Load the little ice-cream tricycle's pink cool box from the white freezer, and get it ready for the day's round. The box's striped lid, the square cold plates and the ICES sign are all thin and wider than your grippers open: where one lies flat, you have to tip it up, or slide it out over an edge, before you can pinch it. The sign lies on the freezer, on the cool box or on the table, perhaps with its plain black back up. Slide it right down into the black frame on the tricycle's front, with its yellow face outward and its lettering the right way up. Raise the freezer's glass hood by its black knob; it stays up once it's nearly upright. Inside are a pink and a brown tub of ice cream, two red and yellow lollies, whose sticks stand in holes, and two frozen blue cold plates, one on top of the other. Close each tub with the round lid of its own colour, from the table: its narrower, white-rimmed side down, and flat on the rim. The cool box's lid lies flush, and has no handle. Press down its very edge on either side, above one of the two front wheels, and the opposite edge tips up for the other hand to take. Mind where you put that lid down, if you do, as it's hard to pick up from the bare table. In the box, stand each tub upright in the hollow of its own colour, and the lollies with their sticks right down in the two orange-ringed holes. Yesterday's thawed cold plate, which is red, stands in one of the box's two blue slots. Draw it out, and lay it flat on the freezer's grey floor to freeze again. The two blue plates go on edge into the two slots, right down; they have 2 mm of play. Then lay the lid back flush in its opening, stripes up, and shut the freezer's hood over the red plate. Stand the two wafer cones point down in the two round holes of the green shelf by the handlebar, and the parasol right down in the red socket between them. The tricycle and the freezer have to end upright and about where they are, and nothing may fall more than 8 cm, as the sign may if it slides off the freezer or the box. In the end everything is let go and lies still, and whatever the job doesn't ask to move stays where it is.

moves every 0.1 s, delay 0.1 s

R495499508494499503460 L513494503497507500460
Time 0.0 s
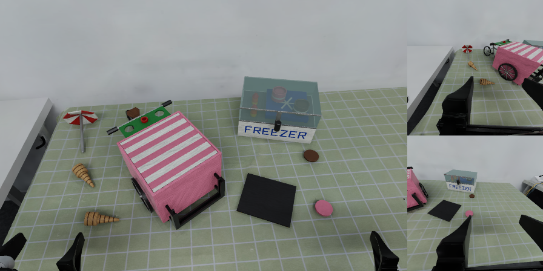C549 R579617289505536593600491499100 L424616292499534594600500501100

R491498516488497506460 L526489505494515500460
R485497527484496509460 L538487507493520499460
R481496534484496510460 L543487508495522498460
R478500538484497510460 L544491508496521498460
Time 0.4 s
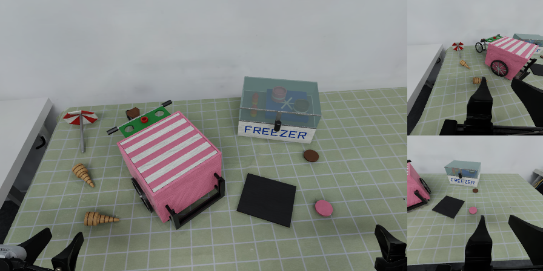C549 R575619295498554584600499504037 L433615294516543589598500483037

R477504539485498510463 L544495508498520498464
R481504531489499508479 L535495506499515498479
R480506531490500507500 L533497505500514498500
R478509532489500507500 L535499504500514498500
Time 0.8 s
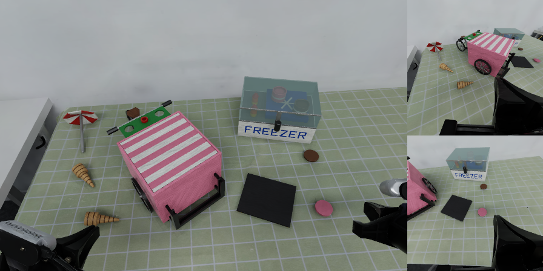C549 R569620304491566575600509505000 L445615296533547582593498464000

R476510534488500507500 L537500504500514498500
R475511535488500506500 L540501502500514498500
R474513534488501506500 L542503501500514498500
R473516533487501506500 L544504500501514499500
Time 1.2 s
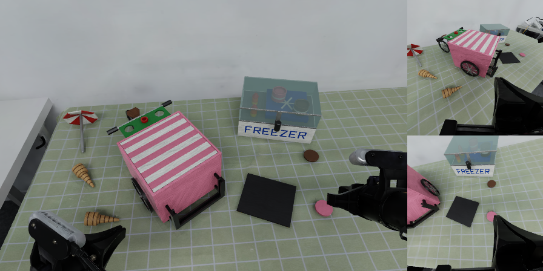C549 R561624315485575564599516503000 L457618296546549574586497448000

R482511521491501504500 L531500501502509499500
R482512520491501504500 L530500501502507499500
R479515522489501503500 L535503500502507500500
R474518527488501504500 L542506499502509500500
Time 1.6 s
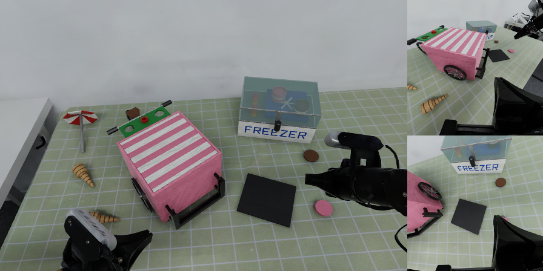C549 R554629324482582554598522499000 L470621295557550565577497436000

R481513519491501503500 L530502501502506500500
R481515518490501503500 L531503501502505499500
R478518521488502504500 L536508500502506500500
R474521525487502504500 L542510499503507501500
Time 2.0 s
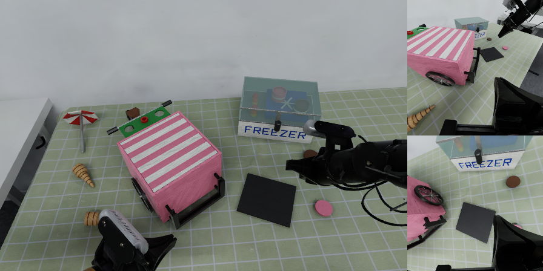C549 R548633331480586547597525496000 L479624295559552562572499431000

R481515517490502503500 L531506500503504500500
R483517514489502503500 L529508504503503500500
R482521515487502504500 L531514508503502501500
R479526518485503505500 L537519509504502502500
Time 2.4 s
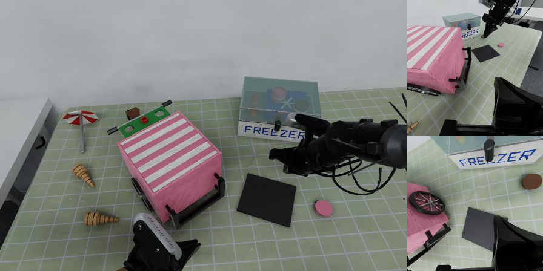C549 R542638338477590537596528491000 L489630295561553559568503427000

R485519512489502503500 L528511506504502501500
R491519506490501502500 L525512510504502501500
R495522503491501502500 L524517516505501502500
R496525502490502502500 L526521519505501502500
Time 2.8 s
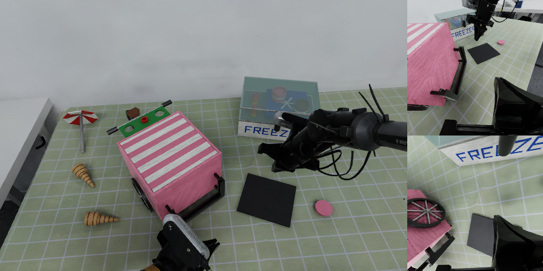C549 R537646343474593525594530485000 L499637298560554559566509425000

R497520501493502502500 L521514515504501501500
R500511501496501501500 L516511515504500501500
R502504501 L513510515504500501500
R503501501 L512509516504500501500
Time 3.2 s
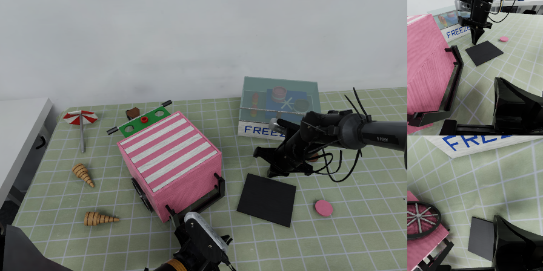C549 R535650343473594520593531482000 L504642302558554560565512425000

R503501501 L510507514504501500500
R503501501 L509505511503501500500
R502501500 L508504509503501500500
R502501500 L508503508
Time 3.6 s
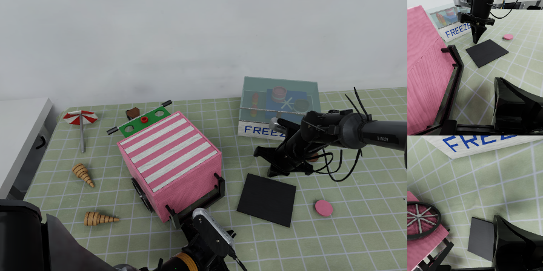C549 R536650343473594520593531482000 L506646306558554561565515426000

L507502508
L507502508503500500500
L507502508503500500500
L506500506
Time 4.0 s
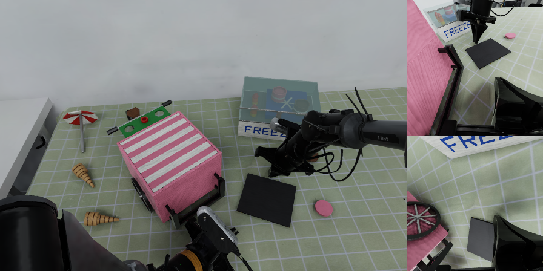C549 R536651343473594520593531482000 L507648307557554561564517425000

L504498504
L503497503
L502498503
L502497503
L502497503
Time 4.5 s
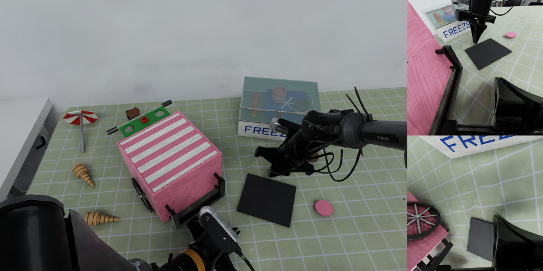C549 R536651343473594520593531482000 L508648308557554562564517425000

L502498503
L501499502
hold
hold
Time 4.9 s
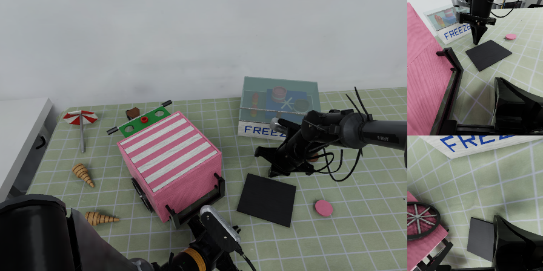C549 R536651343473594520593531482000 L509648309558553562564518426000

hold
R502502503
R505505505
R503504502
R500502498
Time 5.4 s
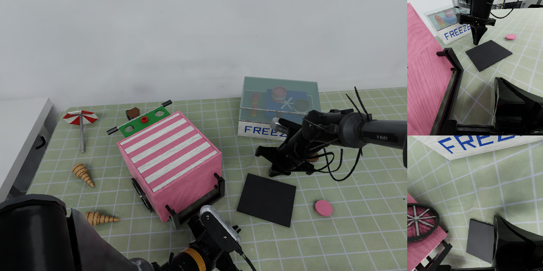C549 R537651344473594520593531482000 L509648309558553562564518426000

R497501495
R497501492
R496501490
R496501488
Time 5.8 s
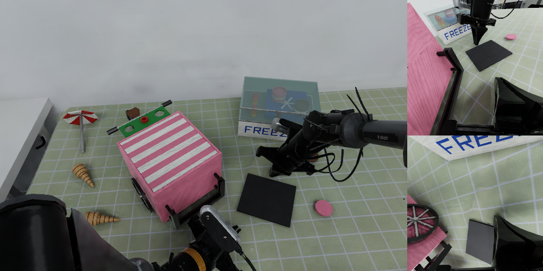C549 R537651343473594520593531481000 L509648309558553563565518426000

R493502482
R491502477
R489502474
R490502474
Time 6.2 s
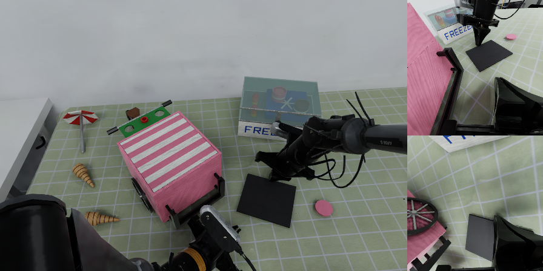C549 R536651339473594520593531482000 L509648309558553562565518426000

R492502479
R493502482
R493502483
R494502483
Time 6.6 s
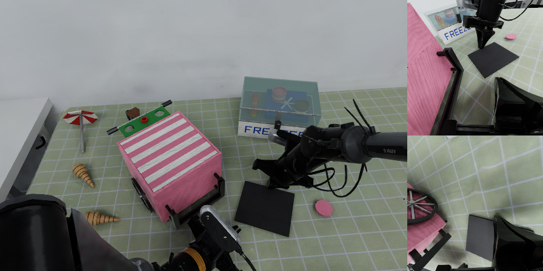C549 R534652334473594521593531482000 L509648309558553562565518426000

R494502483
R495502486
R495502486
R495502486
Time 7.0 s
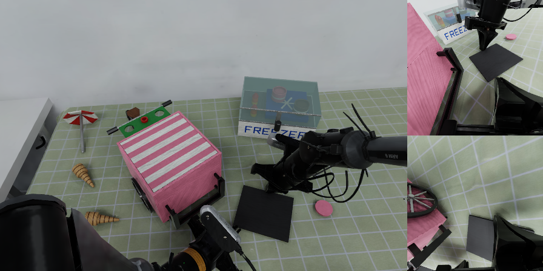C549 R532652332473594521593531482000 L509648309558553562565518426000

R495502485
R496502487
R497502490
R498502492
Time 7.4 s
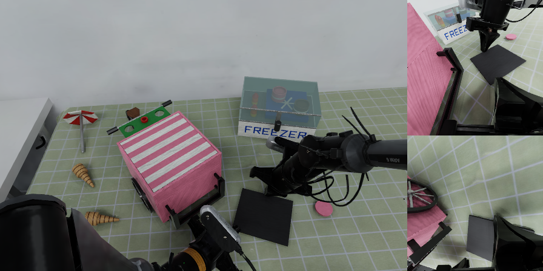C549 R532652330473594521593531482000 L509648309558553562565518426000

R498501492
R498502492
R498502492
R499501494
R499501496
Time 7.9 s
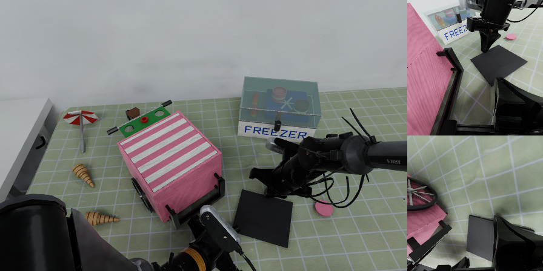C549 R531652328473594521593531482000 L509648309558553562565518426000

R500501497
R500501498
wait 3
R501501500
R502501501
R500501496
R497501490
R496501486
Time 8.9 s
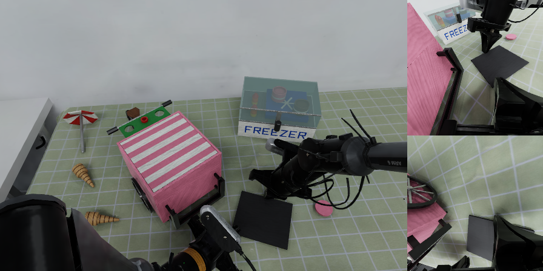C549 R531652327473594521593531482000 L509648309558553563565518426000

R495501484
R497501489
R498501491
R498501492
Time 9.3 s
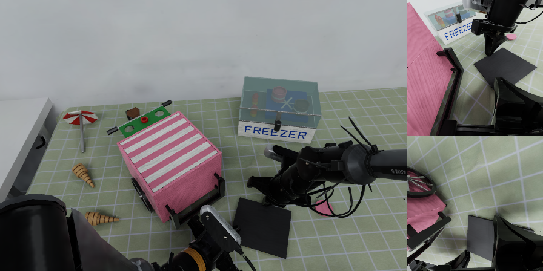C549 R529652323473594520593531482000 L509648309558553563565518426000

R498501491
R498501492
R498501493
R498501492
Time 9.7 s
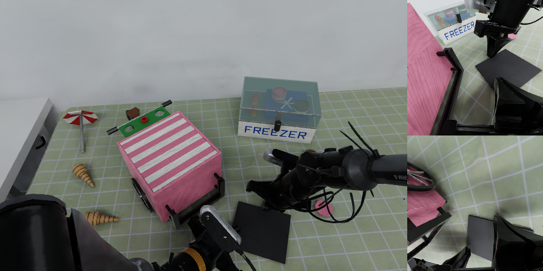C549 R528652320473594521593531482000 L509648309558553563565518426000

R498501493
R499501495
R500501498
hold
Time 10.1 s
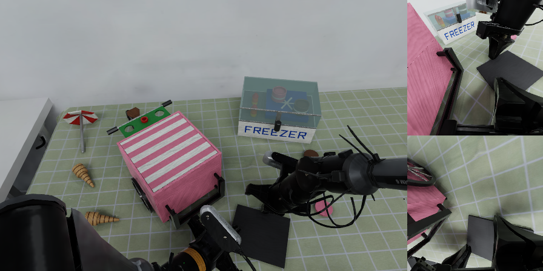C549 R528652318473594521593531481000 L509648309558553563565518426000

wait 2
R503500504 L498495510501503499500
R505500509 L495489521502505499500
R505494511 L487500520501505499500
R504488513 L482512513499505500500
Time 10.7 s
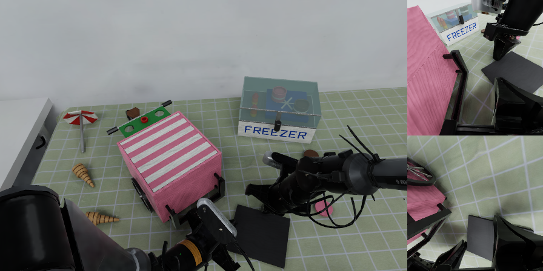C549 R528652318473594520593531481000 L507647313559552562563519425000

R503483512 L487513505498503500500
R502478512 L492509498
R509475501499501502500 L498503496
R517473490496501503500 L499502497
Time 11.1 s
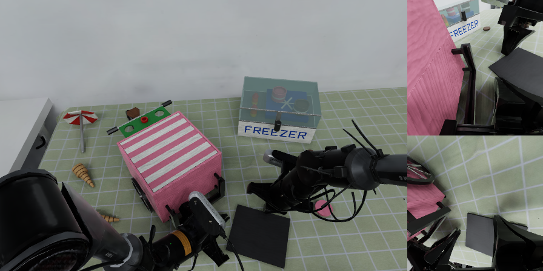C549 R529649318474595516594529482000 L503649317561552560561518423000

R520476484494501504500 L498502497
R521485475492501504500 L498502497
R519492472491501504500 L499501497
R517496473492501504500 L499501498
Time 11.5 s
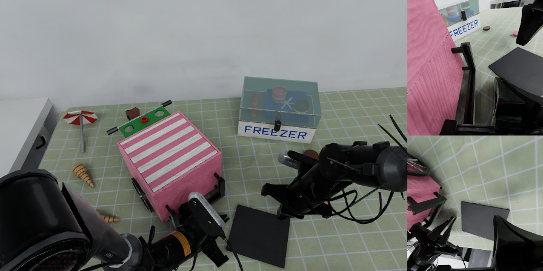C549 R535644310472596507593529478000 L503650316561552560561518423000

R511496484496501504500
R507499489497501503500
R505502493498501503500
R504504494498501503500
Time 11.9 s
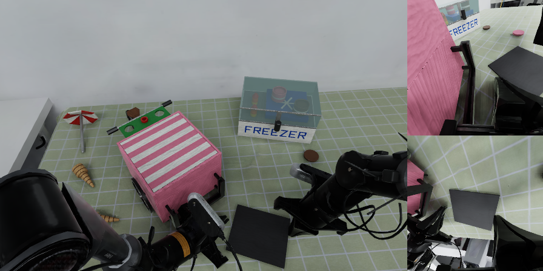C549 R539645301470595499592529476000 L503650316561553559561518422000

R504504496498501502500
R503503498
R503503500499501502500
R503503500
